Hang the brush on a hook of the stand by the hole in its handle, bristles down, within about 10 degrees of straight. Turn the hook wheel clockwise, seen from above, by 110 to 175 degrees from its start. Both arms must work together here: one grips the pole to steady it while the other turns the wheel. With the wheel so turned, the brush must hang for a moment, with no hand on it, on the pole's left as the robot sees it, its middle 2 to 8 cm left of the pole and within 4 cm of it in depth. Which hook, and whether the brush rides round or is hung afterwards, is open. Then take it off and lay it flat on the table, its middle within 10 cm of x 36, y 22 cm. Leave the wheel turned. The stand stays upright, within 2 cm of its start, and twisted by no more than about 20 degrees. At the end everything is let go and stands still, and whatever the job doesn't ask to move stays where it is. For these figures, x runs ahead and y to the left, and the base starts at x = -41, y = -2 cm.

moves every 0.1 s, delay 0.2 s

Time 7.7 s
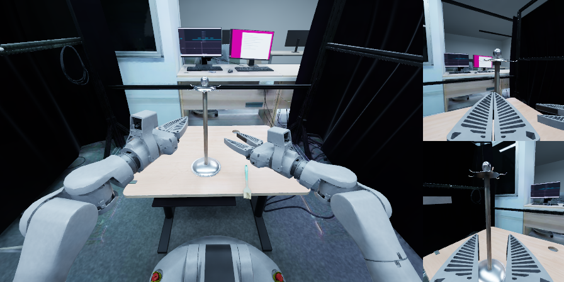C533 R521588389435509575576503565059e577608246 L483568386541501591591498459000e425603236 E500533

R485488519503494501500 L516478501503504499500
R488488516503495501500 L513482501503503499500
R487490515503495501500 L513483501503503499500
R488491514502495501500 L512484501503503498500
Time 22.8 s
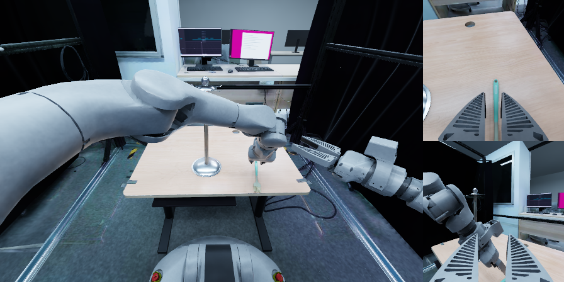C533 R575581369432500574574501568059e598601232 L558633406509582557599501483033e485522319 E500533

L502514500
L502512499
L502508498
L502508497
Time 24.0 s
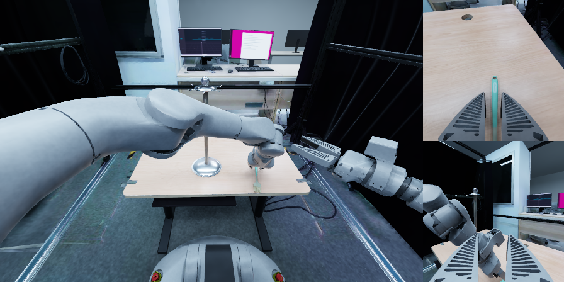C533 R575581369432500574574501568059e598601232 L558642407510582557599500483033e489529317 E500533

L501503498
L501503498
L501502499
hold
hold
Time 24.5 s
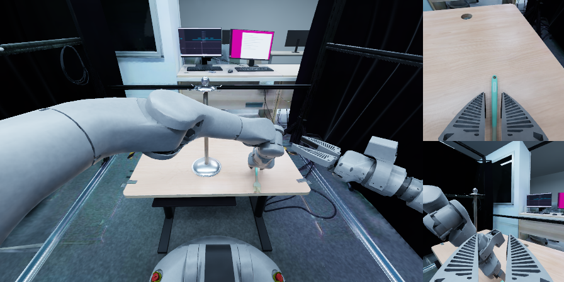C533 R575581369432500574574501568059e598601232 L559642407510582557599500483033e489529317 E500533

hold
L500500500500500500467
L500500500500500500467
L500500500500500500488
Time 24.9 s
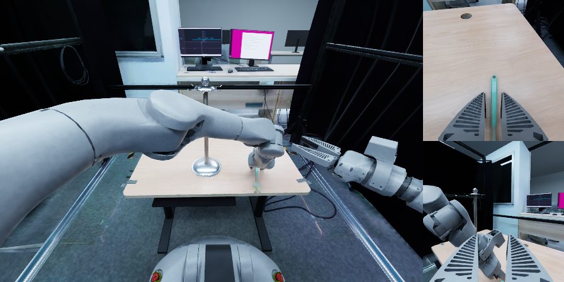C533 R575581369432500574574501568059e598601232 L559642407510582556598500483033e489529317 E500533

L500500500500500500490
L500500500500500500490
L500500500500500500490
L500497500
L500495500
L499485501
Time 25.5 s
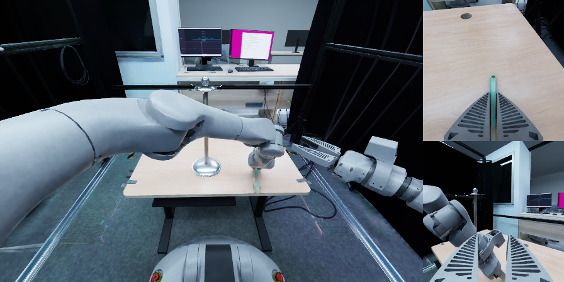C533 R575581369432500574574501568059e598601232 L559642407510582556598500483011e489529317 E500533

L498476502
L498472503
L498472503
L498483503
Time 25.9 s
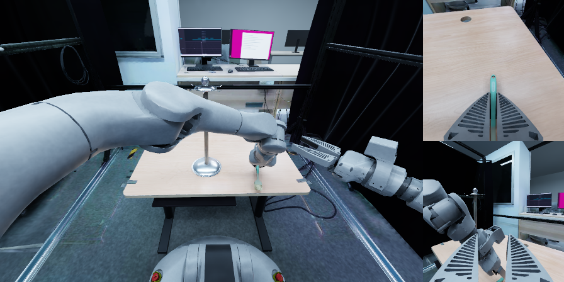C533 R575581369432500574574501568059e598601232 L559637406510582556598500482011e487525318 E500533

L498493503
L498498501
L498498501
L498498501
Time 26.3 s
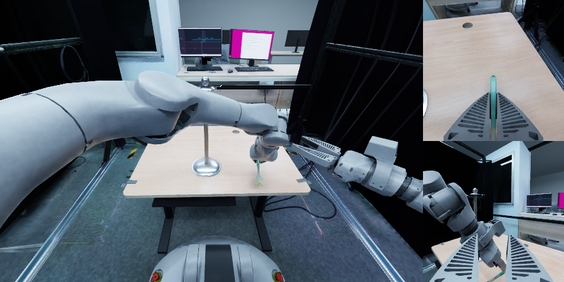C533 R575581369432500574574501568059e598601232 L559632406510582556598500482011e486522319 E500533

L499498501
hold
hold
hold
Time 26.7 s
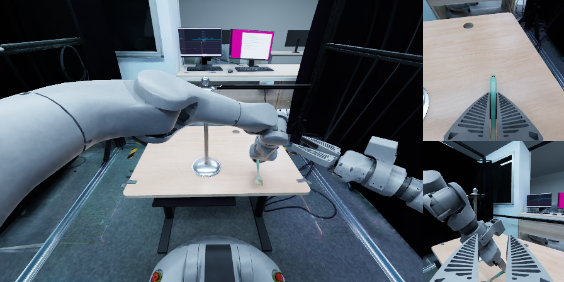C533 R575581369432500574574501568059e598601232 L559632406510582556598500482011e485521319 E500533

hold
L493497497502504499490
L485495493503507497490
L474491493505509495490
L467487492507511494490
L472489493506509495490
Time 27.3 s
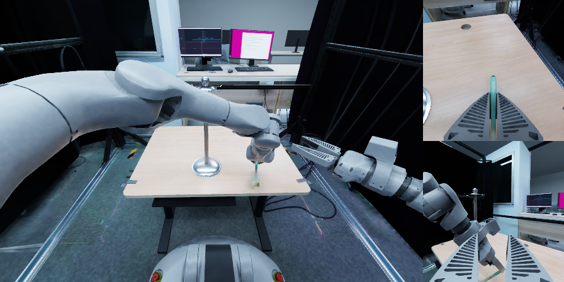C533 R575581369432500574574501568059e598601232 L556631403516580558597498475011e475518322 E500533

L472488493505509495490
L470488490506512494490
L473490491505509495490
R492500504 L473488492505508495490
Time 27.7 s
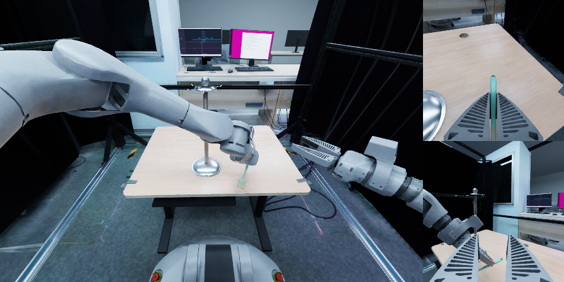C533 R575581369432500574574501568059e599601232 L546627400529574561592495462011e456512325 E500533

R484500508e501500502 L472486490506511494490
R485499508501499499500e502500504 L474489492505509495490
R479497510501498499500 L475487494505508495490
R472496515501498500500 L475486493505509494490
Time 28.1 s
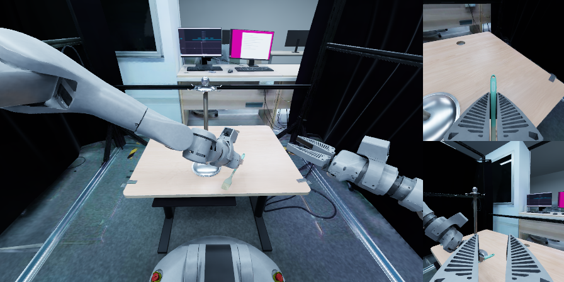C533 R572582371432500574574501568059e598601232 L533623395545566560584492446011e435509322 E500533

R468497517501497500500 L472485494505508493490
R481497511 L482489498504505496490e470505486
R482497512 L482488499504505496490e470507484
R474500516500499499500 L477488494504508494490
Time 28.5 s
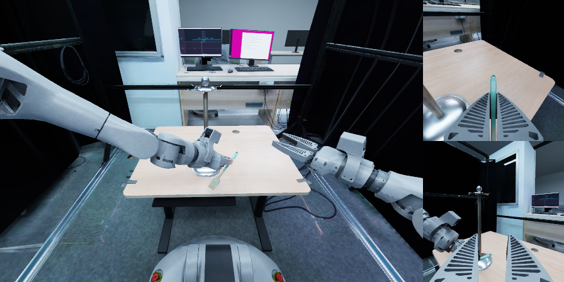C533 R561581375430499571571501570059e597602236 L524618392557558559576491436011e420509316 E500533

R468497517500497499500 L468488494504508493490
R482496511 L480488500503504495490
R482496512501499499500 L479486502503503495490
R473499516500498499500 L475482498505507493490
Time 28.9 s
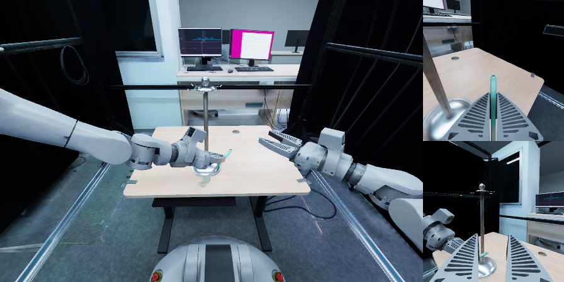C533 R551582380428499569569501572059e596603241 L515613389567550555568489428011e408511309 E500533

R469497518 L467481501506507492490
R483497513 L478488502504504495490
R482497512501498500500 L478488501503504496490e485510485
R473498515 L475484497504508494490
